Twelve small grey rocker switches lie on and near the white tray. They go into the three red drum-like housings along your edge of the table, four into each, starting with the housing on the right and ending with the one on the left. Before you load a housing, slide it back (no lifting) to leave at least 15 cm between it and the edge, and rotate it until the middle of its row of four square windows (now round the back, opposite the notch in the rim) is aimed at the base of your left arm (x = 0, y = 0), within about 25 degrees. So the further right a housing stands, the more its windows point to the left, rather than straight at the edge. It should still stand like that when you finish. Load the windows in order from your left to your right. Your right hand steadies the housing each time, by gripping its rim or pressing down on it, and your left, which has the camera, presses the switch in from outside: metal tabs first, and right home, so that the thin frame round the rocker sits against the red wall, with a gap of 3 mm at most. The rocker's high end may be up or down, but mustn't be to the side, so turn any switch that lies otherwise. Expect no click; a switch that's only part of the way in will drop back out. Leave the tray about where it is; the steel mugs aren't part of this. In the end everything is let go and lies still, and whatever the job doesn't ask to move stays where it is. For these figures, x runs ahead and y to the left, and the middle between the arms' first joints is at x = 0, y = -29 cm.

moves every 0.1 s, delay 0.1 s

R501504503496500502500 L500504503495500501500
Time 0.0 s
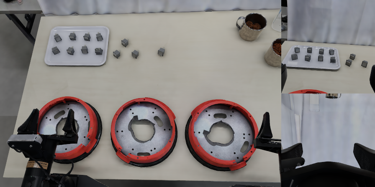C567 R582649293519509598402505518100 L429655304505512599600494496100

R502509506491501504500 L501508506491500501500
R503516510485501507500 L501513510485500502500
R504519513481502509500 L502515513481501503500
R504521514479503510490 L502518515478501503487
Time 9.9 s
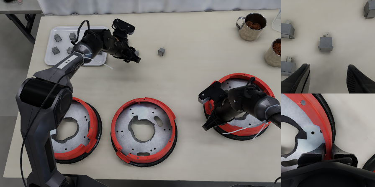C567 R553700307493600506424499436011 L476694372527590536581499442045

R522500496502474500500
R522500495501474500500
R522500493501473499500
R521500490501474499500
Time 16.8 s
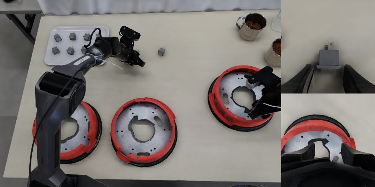C567 R582683309494600501412495453054 L479711378526589536581500441037

R510501502497525499500
R511501503497525500500
R511502503497525500500
R511502502497524500500
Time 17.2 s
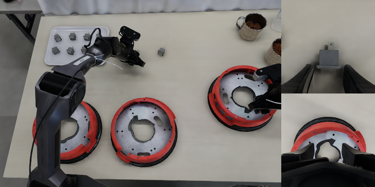C567 R585683310495600501402496480054 L479711378526589536581500441037

R511502502497524499500
R511502502497524499500
R511502502497525499500
R512503501497525499500
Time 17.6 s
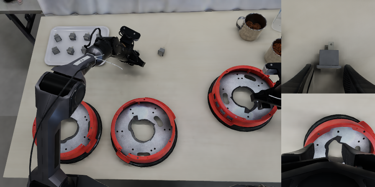C567 R588682312497600501400497507054 L479711378526589536581500441037

R512503501497525499500
R512503501498525499500
R512503501498525499500
R512504501498525500500
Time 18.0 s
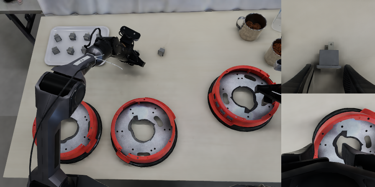C567 R591682313499600500406499534054 L479711378526589536581500441037

R512505502498524500500
R512506501498524499500
R511507501498523499500
R508507500498517499500
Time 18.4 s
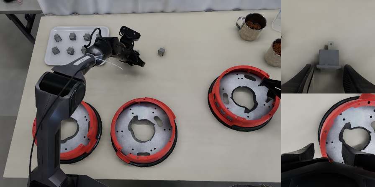C567 R594683314499600499419500558054 L479711378526589536581500441037

R506508501499511500500
R505510501499507500500
R504512501499505500500
R504513501499505500500
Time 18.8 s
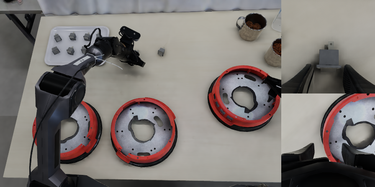C567 R596684314499600497425501566054 L479711378526589536581500441037

R503511501500504499500
R503509499
R502507498
R501507498
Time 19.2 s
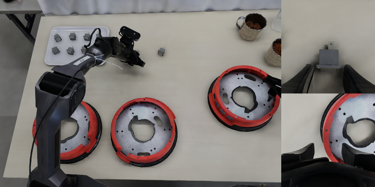C567 R596685314500600498427501569054 L479711378526589536581500441037

R501506498
R501506498
R500505498
R500504499
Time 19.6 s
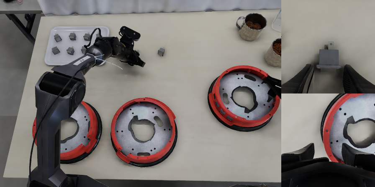C567 R596686314500600498427502569054 L479711378526589536581500441037

R500502500
hold
hold
hold
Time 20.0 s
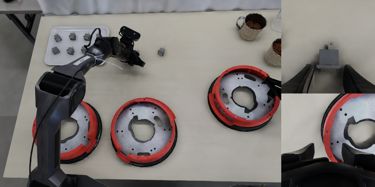C567 R596687314500600497428502569054 L479711378526590536581500441037

L498497499
L497494498
L497494499
L498493501
L498492502
L498492502
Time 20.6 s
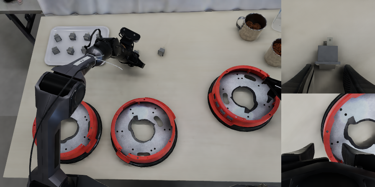C567 R596687314500600497428502569054 L479712377526590535581500441037

L498492502
L498492502
L499494502
L499497501
hold
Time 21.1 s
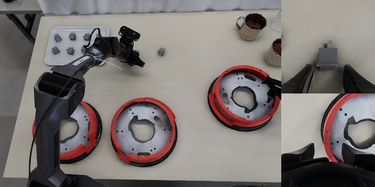C567 R596687314500600497428502569054 L479710377527589536581500441037

hold
hold
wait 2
R500508500 L501499501
R500517500 L502499501
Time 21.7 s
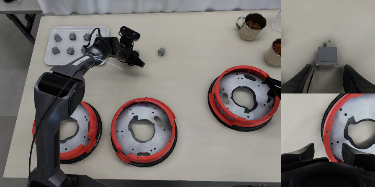C567 R596687314500600497428502569054 L479710377526590536581500441037

R500524500 L502499501
R500527499
R500518500 L501501501500500500494
R500509500 L501501500500500500494
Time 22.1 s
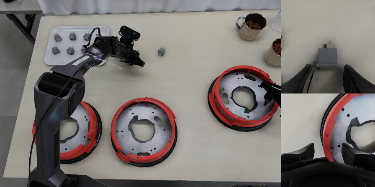C567 R596695314500600497428502569054 L479709377527589536580500441034

R500502500 L500501500500500500488
L500502500500500500488
L500502500500500500488
L500501500500500500488
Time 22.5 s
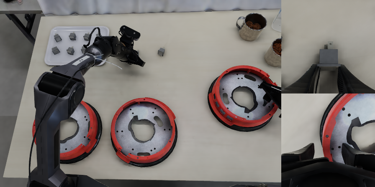C567 R597695314500600497428502569054 L479709378527589536580500441024

L500501500500500500494
L500501500500500500494
R499507500 L500497500500500500494
R500513500 L500492500500500500504
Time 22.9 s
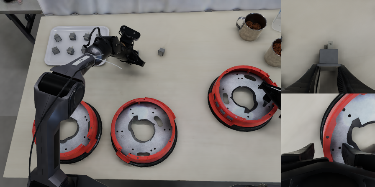C567 R596696314500600497428502569054 L479709378527589536580500441023

R500514500500500501494 L506484496500503500500
R499511500500499501494 L512476493499505500500
R499506501500500500488 L523475487500511499500
R500503501500500500488 L534479480500516499500
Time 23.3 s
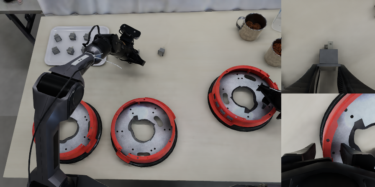C567 R597700313500600497427502569044 L481705376528590534579499438023

R499501501500500501488 L534486479500516499500
R499501500500500501488 L536490476499517498500
R499500500500500500488 L537490475499518497500
R499500500500500500488 L531491478500515497500
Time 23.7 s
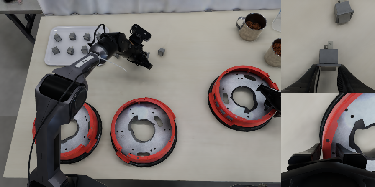C567 R597700313500600497427502569026 L492702370535589527566496425023

R499502500500500501488 L533490476501516497500
R499504500500500501488 L535490474501517497500
R499504500500500500490 L531493476500516497500
R498505501500500500493 L532493473500517497500
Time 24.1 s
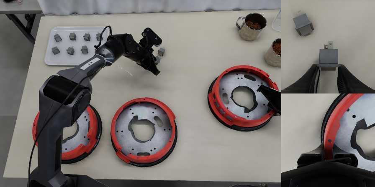C567 R597700313500600497427502569009 L502700363543588521552495415023

R499506502500500500494 L533492471501517496500
R498506502500500500495 L529492475501515496500
R498506502500500500495 L530492472501516496500
R498506502500501500504 L531492469501517495500
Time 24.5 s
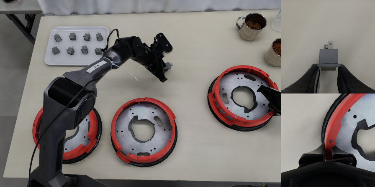C567 R597700313500600497427502568009 L511699356549586514538494408023

R498506502 L527492473501515496500
R498506502 L529492470501516495500
R498506502 L530492467501517495500
R498506502 L526492471501515495500
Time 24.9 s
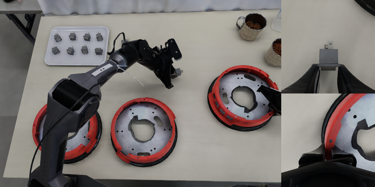C567 R597700313500600497427502568009 L520697349555583508522495403023

R498506502 L527492468501516495500
R498506502 L528492465501517494500
R498506502 L524493470501515495500
R498506502 L524497470501515494500
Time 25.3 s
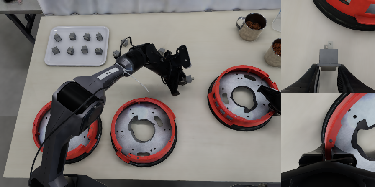C567 R597700313500600497427502568009 L529695341561580500506496400023

R498506502 L522500472501513494500
R498506502 L520503474501513495500
R498506502 L516506476500510497500
R498506502 L512512482499507499500
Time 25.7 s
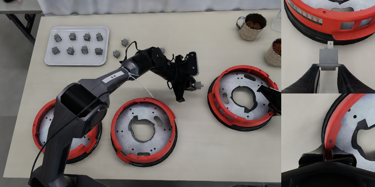C567 R597700313500600497427502568009 L535694335565576495493499400023

R498506502 L509515488498504500500
R498506502 L507516492498502500500
R498506502 L506514494
R498506502 L507511496
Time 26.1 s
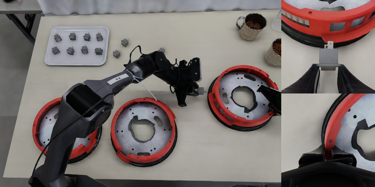C567 R597700313500600497427502568009 L537698332565576491490497401024

R498506502 L507509496
R498506502 L508507496
R498506502 L509504496
R498506502 L508502496
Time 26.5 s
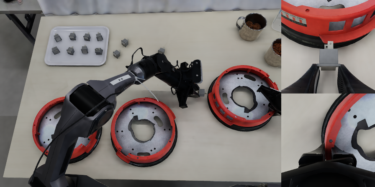C567 R597700313500600497427502568009 L538700332565575491490497401024

R498506502 L506502496
R498506502 L504503496
R498506502 L503503497
R498506502 L503503497
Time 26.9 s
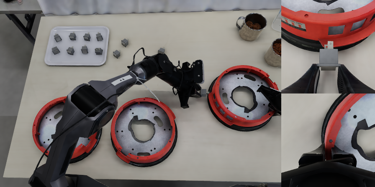C567 R597700313500600497427502568009 L539700331565575491489498401024

R498506502 L502503497
R498506502 L501502498
R498506502
R498506502
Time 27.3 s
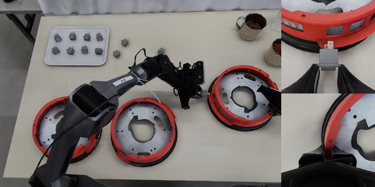C567 R597700313500600497427502568009 L540700331565575491489497401024

R498506502
R498506502
R498506502
R498506502
R498506502 L502500498501500499500
R498506502 L504500496
R498506502 L504500495
R498506502 L505500493502501499500
R498506502 L505499493503501499500
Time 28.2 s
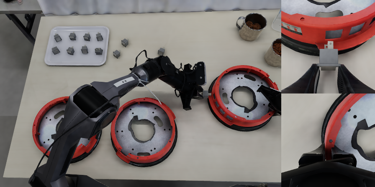C567 R597700313500600497427502568009 L541701330566575492490498401024

R498506502 L504499495503501499500
R498506502 L503497497
R498506502 L501495499
R498506502 L500495500
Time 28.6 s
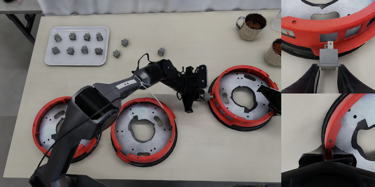C567 R597700313500600497427502568009 L543702329566575493490499400024

R498506502 L499495500
R498506502 L499495500
R498506502 L500496500
R498506502 L500496500
R498506502 L500497500
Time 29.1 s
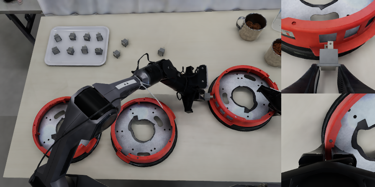C567 R597700313500600497427502568009 L543701329566575493489500401024

R498506502
R498506502
R498506502
R498506502
R498506502
R498506502 L501501500502500498500
R498506502 L503500500503499497500
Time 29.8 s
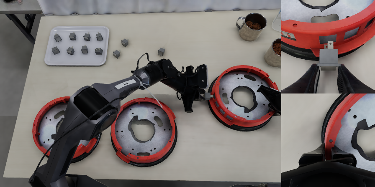C567 R597700313500600497427502568009 L543700329567574493489501401024

R498506502 L504500500503499497500
R498506502 L506499500
R498506502 L506499500
R498506502 L505499500
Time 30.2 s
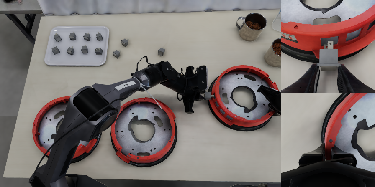C567 R597700313500600497427502568009 L544701329568573496491504401024

R498506502 L505499500
R498506502 L506500500
R498506502 L505501500
R498506502 L503502500
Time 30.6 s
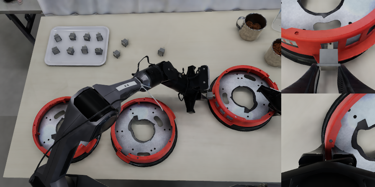C567 R597700313500600497427502568009 L545699329569572497490505401024

R498506502 L501504500
R498506502 L501504500
R498506502 L501504500
R498506502 L501504500
R498506502 L501503500
R498506502 L501503500
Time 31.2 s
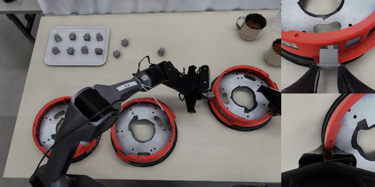C567 R597700313500600497427502568009 L545700329569572497490505401024

R498506502 L500503500
R498506502
R498506502
R498506502
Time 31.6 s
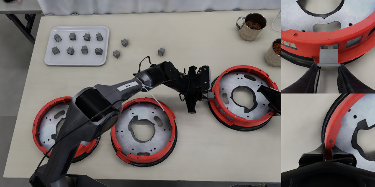C567 R597700313500600497427502568009 L546700329569572497490504401024

R498506502
R498506502 L499500499499501502500
R498506502 L499500499497501504500
R498506502 L499500498496502505500
R498506502 L499500498495502505500
R498506502 L499500498497501504500
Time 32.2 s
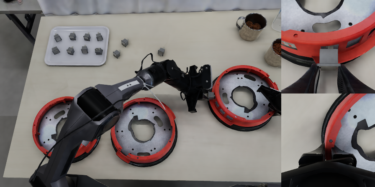C567 R597700313500600497427502568009 L546700329566575494489501401024

R498506502 L499500498498501502500
R498506502 L499501498
R498506502 L500501498
R498506502 L500502500
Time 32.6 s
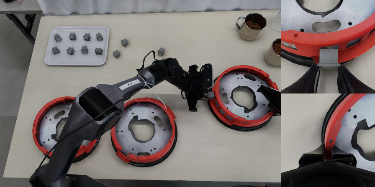C567 R597700313500600497427502568009 L546700329565576493489500401024

R498506502 L500503502
R498506502 L500504503
R498506502 L499505503
R498506502 L498506504
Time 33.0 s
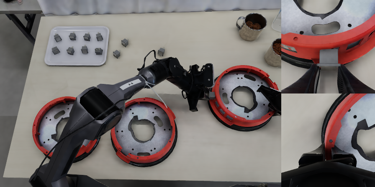C567 R597700313500600497427502568009 L547700329565576492488500401024

R498506502 L498506505499499501500
R498506502 L500506503
R498506502 L500505501
R498506502 L501504501
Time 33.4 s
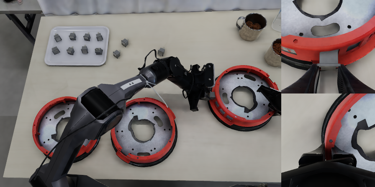C567 R597700313500600497427502568009 L547700329565576491487499401024

R498506502 L501503500
R498506502 L502503499
R498506502 L502502498
R498506502 L502502498501497503500
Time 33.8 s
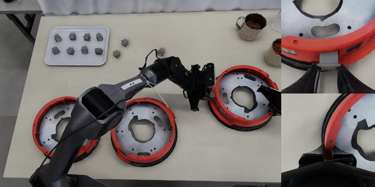C567 R597700313500600497427502568009 L547700329564576491488498401024

R498506502 L502501498501495505500
R498506502 L502500497501494506500
R498506502 L502500497501493507500
R498506502 L502501497501494506500
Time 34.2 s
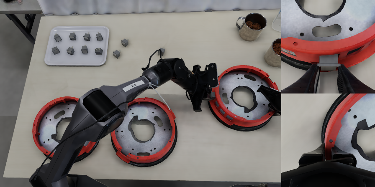C567 R597700313500600497427502568009 L548700328560580495494498400024

R498506502 L502501497500495506500
R498506502 L502501497500495505500
R498506502 L502501497500496505500
R498506502 L503501497500496504500
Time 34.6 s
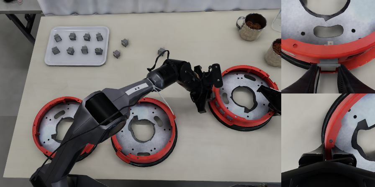C567 R597700313500600497427502568009 L549699328556583499500498400024

R498506502 L503501498500497503500
R498506502 L502501498
R498506502
R498506502
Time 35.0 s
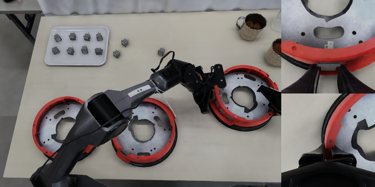C567 R597700313500600497427502568009 L549699328554584500503499400024

R498506502
R498506502
R498506502
R498506502
R498506502
R498506502
R498506502
R498506502
R498506502
R498506502
R498506502 L500501499500500500514
R498506502 L500501499500500500507
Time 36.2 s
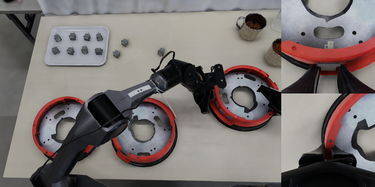C567 R597700313500600497427502568009 L549699328553585500503499400028

R498506502
R498506502 L500498502
R498506502 L500498502
R498506502 L500498502
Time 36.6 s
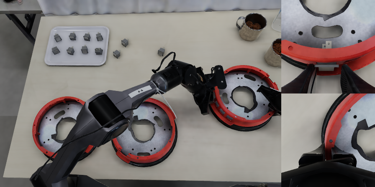C567 R597700313500600497427502568009 L549700327553585500502498400031

R498506502 L500498502
R498506502 L497498502
R498506502 L493498503
R498506502 L490501503501498498504
R498505502 L489500505503497496500
R498506502 L492497506503497496500
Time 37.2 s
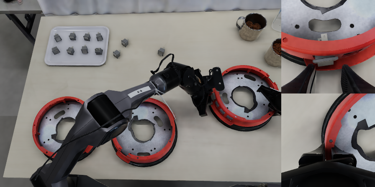C567 R597700313500600497427502568009 L547703326553585500503498400034

R498506502 L496494507503498497500
R498506502 L499491506502499498494
R498506502 L500491505502499498494
R498506502 L502492505501499498488
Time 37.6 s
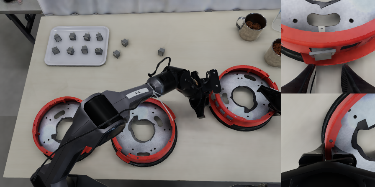C567 R597700313500600497427502568009 L546703325554584501504499400029

R498506502 L504492506501499498488
R498506502 L505492506501499498488
R498505502 L506493506501499499489
R498506502 L505496504501500500491
